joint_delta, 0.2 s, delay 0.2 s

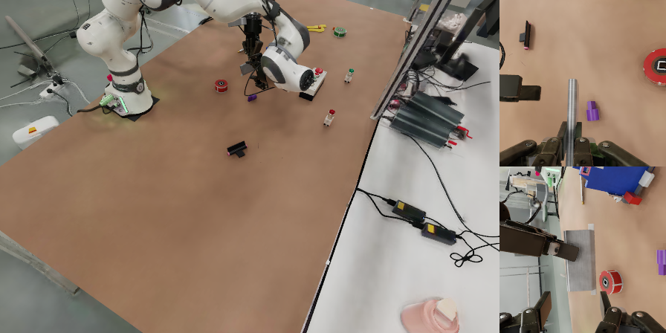R joints 6 37 8 -93 35 77 -60, 423 -249 185, -79 44 -44, 42 -14 -90, 59. L joints -83 38 22 -97 -25 161 76, 393 -179 172, 26 -44 -86, -79 41 -45, 11. Camera 859 -1163 863, -24 55 -80, 88 47 6

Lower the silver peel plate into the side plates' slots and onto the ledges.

R492523497544495474505499 L501500499501501500500489
